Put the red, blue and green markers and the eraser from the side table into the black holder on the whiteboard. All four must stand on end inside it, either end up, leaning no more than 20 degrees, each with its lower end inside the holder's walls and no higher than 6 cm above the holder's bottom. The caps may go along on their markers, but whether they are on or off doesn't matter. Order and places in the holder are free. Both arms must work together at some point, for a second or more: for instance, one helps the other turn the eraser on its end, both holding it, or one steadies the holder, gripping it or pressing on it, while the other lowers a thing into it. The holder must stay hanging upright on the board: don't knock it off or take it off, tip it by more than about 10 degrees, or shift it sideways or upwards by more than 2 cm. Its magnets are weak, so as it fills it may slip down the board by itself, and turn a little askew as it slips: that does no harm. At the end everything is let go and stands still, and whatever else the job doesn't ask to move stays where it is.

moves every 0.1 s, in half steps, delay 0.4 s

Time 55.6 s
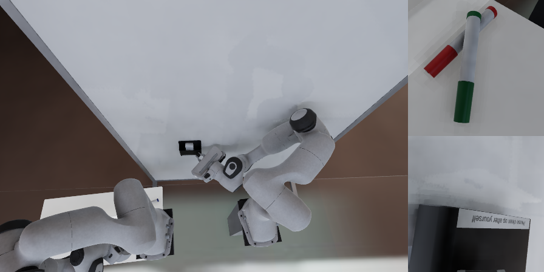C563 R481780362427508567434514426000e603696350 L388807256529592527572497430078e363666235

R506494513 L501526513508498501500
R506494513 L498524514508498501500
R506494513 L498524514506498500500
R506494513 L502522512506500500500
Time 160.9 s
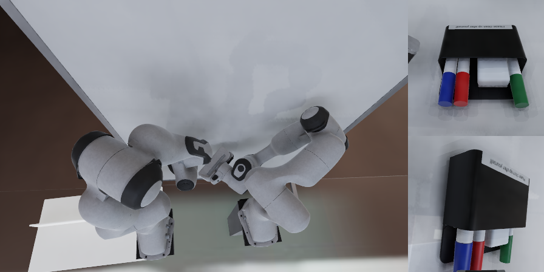C563 R490773357426508567434513426000e609684344 L473752355499562578400503496029e444615284

done
